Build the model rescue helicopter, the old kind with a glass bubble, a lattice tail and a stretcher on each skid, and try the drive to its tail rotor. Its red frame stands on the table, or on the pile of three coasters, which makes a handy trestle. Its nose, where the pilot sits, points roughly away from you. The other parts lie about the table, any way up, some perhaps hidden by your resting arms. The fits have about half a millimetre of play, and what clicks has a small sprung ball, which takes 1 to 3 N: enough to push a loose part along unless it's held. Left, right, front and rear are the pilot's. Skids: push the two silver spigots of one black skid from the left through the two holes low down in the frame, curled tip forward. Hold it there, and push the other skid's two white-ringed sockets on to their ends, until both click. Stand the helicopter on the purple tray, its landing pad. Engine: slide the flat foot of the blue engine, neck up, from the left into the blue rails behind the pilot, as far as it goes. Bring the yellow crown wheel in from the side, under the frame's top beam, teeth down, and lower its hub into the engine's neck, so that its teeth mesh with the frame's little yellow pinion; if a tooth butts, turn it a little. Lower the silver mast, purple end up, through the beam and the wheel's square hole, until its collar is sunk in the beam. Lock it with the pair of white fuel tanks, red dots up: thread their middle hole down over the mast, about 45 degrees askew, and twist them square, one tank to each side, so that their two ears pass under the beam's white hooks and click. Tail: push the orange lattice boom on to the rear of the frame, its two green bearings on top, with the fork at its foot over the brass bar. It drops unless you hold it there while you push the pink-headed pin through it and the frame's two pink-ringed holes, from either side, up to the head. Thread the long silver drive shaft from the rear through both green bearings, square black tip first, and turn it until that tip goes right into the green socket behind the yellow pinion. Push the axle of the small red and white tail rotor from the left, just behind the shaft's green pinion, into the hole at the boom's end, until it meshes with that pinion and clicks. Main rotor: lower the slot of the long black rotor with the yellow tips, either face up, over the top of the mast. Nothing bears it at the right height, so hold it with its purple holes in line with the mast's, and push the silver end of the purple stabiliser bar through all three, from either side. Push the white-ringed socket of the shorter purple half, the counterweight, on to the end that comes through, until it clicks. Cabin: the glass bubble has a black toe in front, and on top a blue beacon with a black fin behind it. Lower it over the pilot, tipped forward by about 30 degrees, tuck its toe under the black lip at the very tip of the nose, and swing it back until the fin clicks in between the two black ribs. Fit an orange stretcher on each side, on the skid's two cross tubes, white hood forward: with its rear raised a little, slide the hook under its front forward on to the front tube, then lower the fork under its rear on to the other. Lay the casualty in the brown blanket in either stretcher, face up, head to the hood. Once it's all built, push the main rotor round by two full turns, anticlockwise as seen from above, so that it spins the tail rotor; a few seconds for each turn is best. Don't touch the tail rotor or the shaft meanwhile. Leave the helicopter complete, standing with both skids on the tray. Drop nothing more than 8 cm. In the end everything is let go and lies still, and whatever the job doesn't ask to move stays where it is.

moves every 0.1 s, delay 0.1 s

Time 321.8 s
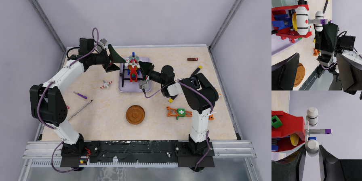C560 R496672394409497541503400500026 L473660384580544541552415491076

R497500504499487498490
R497500502499492499490
R497500502499496499490
R497500502499497499490
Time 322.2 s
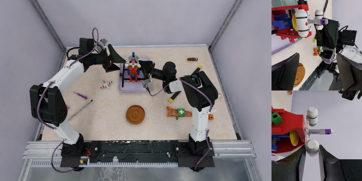C560 R496672394405497531503400500026 L473660384580544541552415491076

R497500502499498499490
R497500502
R497500502
R498500502
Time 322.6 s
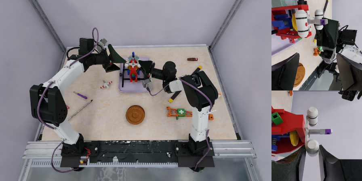C560 R496672394404498529503400500026 L473660384580544541552415491076

R498500502
hold
hold
hold
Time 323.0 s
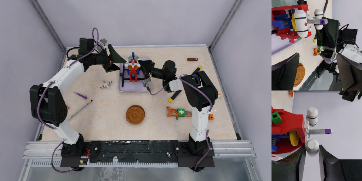C560 R496672395404498528502400501026 L473660384580544541552415491076

hold
hold
R500500501499500500514
R500500501499500500513
R500500501499500500512
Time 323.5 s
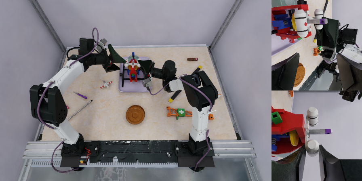C560 R495672395404498528502400500032 L473660384580544541552415491076

hold
R500502499
hold
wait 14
R503501497 L488505508504499503483
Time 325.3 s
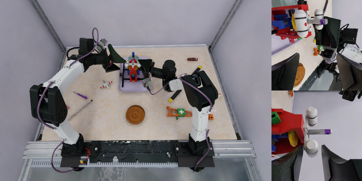C560 R495672395404498528502400501038 L473660384580544541552415491076

R505501495 L475510515508498505483
R507501493 L465515521511497508487
R507498494 L468514520509497507500
R510494494 L469518520510497508500
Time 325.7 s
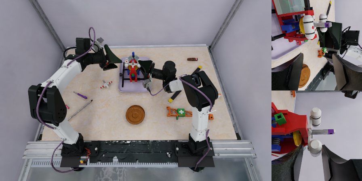C560 R496674394404499528502400502038 L465661388577545546556418486060

R513494491 L469522521510498509500
R516494489 L463526525511497511500
R513494490 L470526521508498509500
R513494489 L469528522507498510500
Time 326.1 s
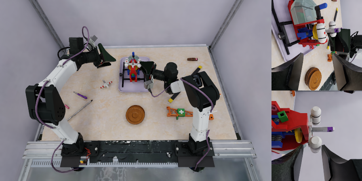C560 R499674392404499529502400502038 L458662392573544552561424480060

R513493488 L469528522508499511500
R516492486 L463528526510498512500
R512487489504499501500 L469522523508498510500
R512482490505499501500 L468521524509498510500
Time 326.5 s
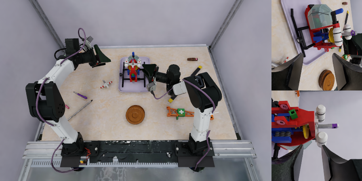C560 R502677390404501529501400506038 L448668397568547557568431476060

R512480489506499501500 L468520525509499511500
R515481486506499501500 L462522528510499513500
R513483489506499501500 L469521523507499510500
R508483493506499501500 L468522522507499511500
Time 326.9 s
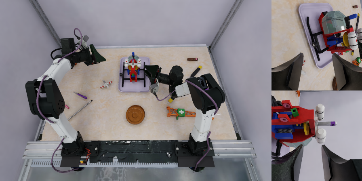C560 R506676387404501529501400506038 L439672403563548562575440471060

R504484496506499501500 L468522522508500512500
R502484496506499501500 L462524527509500514500
R502484497506499501500 L468521522507499511500
R503485497505500501500 L466523522506499511500
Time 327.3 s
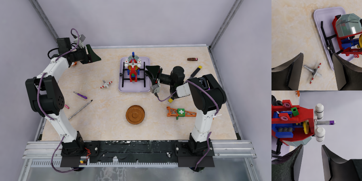C560 R506676386404501529501400506038 L430675409558549565580450467060

R502486497505500501500 L466523521506500512500
R502491498504500501500 L461524526508501514500
R501496500 L468523520505500511500
L467525519505500511500
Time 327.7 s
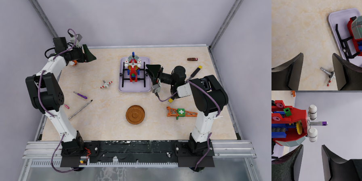C560 R507672385404498528502400501038 L420679415552550569585462463060

R501503501 L467524520505501512500
R500504501 L461524525507501514500
R500504501 L467522520504500511500
R500504501 L466525517503501512500
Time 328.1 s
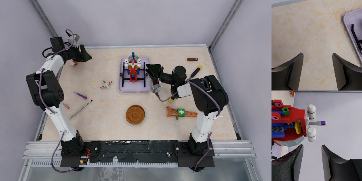C560 R507671385404498528502400500038 L411683420548551572588474460060

R500504501 L466525518503502512500
R500504501 L462527522504502514500
R500504501 L469528514501501510500
R500504501 L468532511499501511500
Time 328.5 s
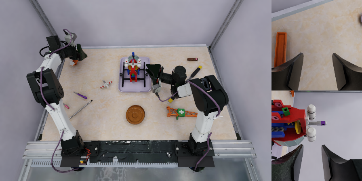C560 R507671385404498528502400500038 L401685427543550575590488457060

R500504501 L468531512499501511500
R500503501 L468528514500502511500
R500502500 L468529512499500508500
L472531508496498505500
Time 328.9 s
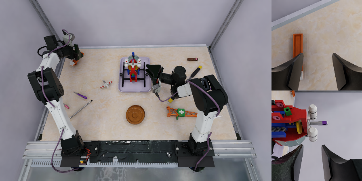C560 R507672385404498528502400500038 L392688433539551577590499456060

L477529506496498502500
L481526505495498501500
L484525503495498500500
L487523502495498499500
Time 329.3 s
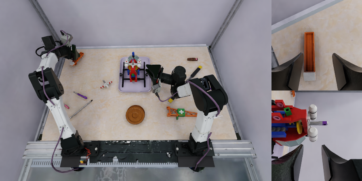C560 R507672385404498528502400500038 L386691436536551578590504457060

L489523500495498499500
L490524499494498498500
L490524500494498498500
L489524500494497498500
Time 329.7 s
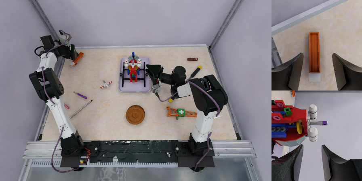C560 R507672385404498528502400500038 L383692438535551578590504457060

L490525498494497498500
L493524496494498498500
L495522496495498498500
L496521496495498498500
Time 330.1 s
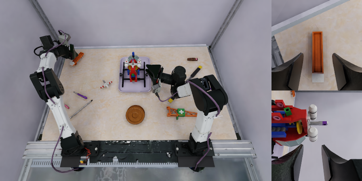C560 R507672385404498528502400500038 L381693439534552578591504458060

L496520497495498498500
L497520497495498498500
L497519497495499499500
L498514497496499499500
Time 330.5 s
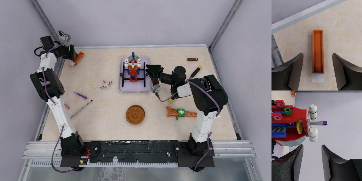C560 R507672385404498528502400501038 L381696438534553578591503459060

L499505498
L499498500
L500495501
L500495501
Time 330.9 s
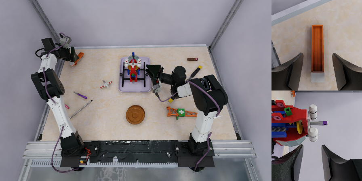C560 R507672385404498528502400501038 L380699437534556576591500459060

L500497500
L500497500
L500497500
L500497500
L500497500
L501497500
L500497500
L503503502
L505508504
L505512505
L506515506
L505519505
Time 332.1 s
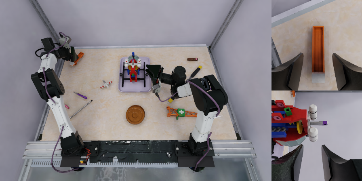C560 R507672385404498528502400501038 L380699438533555577591501459059

L504523504
L505528503
L506531502
L506532502498500498500
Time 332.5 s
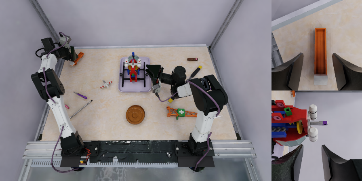C560 R507672385404498528502400501038 L379699439533553578591503460059

L507531502
L507529502
L507528502
L507526502
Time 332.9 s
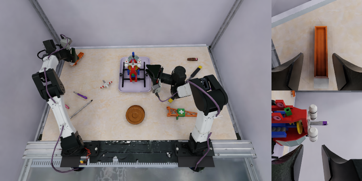C560 R507672385404498528502400501038 L379703440532553578592503460060

L508523501
L508522501497501498500
L508520500497501498500
L508520500497501498500
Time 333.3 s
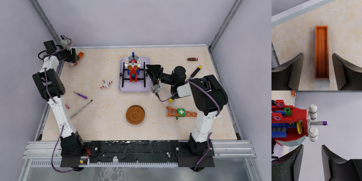C560 R507672385404498528502400501038 L379704440532553578592503460060

L508516500
L507512501
L507507501
L506502502
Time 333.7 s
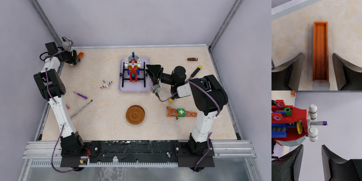C560 R507672385404498528502400501038 L380709439533555577592500460060

L503499502
L501498501
L499498501
hold
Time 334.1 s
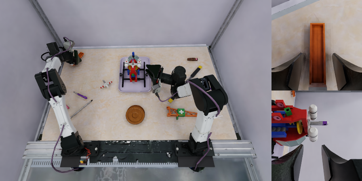C560 R507672385404498528502400501038 L381709440534555576591500459060

hold
hold
L499499500501500500460
L499499500501500500460
L499499500501500500460
